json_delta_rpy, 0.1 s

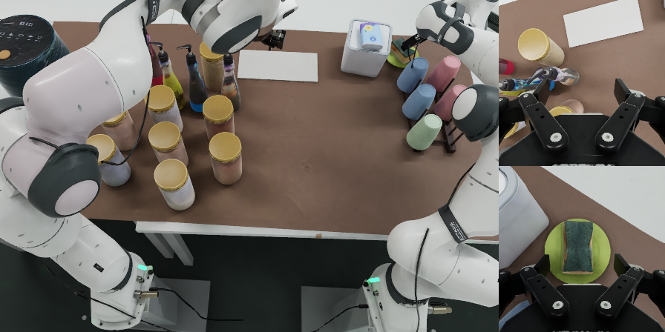R 812 -517 76, 35 19 -92, 53 -85 3, 88. L 526 36 343, 43 3 -90, -20 -97 -13, 82. Camera -196 18 1077, 44 2 -90, 5 -100 0

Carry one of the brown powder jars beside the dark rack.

{"right": {"position": {"x": -0.3, "y": -0.3, "z": 2.5}}, "left": {"position": {"x": 0.5, "y": -0.5, "z": -0.1}, "rotation": {"roll": 0.0, "pitch": 0.0, "yaw": -0.1}}}
